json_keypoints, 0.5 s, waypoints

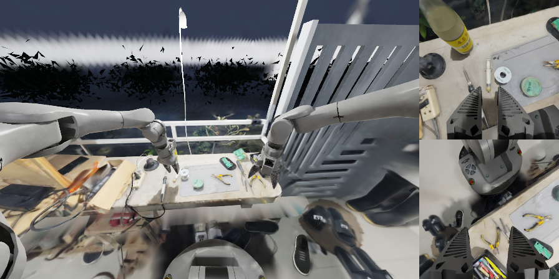R 458 -249 133, 0 0 -100, 50 86 0, 118. L 564 260 89, 17 -4 -99, -22 -98 0, 46. Base. Camera 45 27 666, 84 1 -54, 1 -100 0
{"right": {"points": [457.9, -249.3, 252.6, 423.5, -308.5, 132.5, 492.5, -189.6, 132.8]}, "left": {"points": [544.3, 264.5, 207.6, 556.9, 227.4, 89.4, 571.4, 291.8, 89.2]}, "base": [0.0, 0.0, 0.000]}

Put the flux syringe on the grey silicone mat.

{"right": {"points": [457.7, -249.4, 252.6, 422.8, -309.6, 132.3, 492.9, -188.4, 132.8]}, "left": {"points": [549.6, 267.0, 141.9, 563.2, 230.5, 23.7, 577.3, 294.4, 23.7]}}
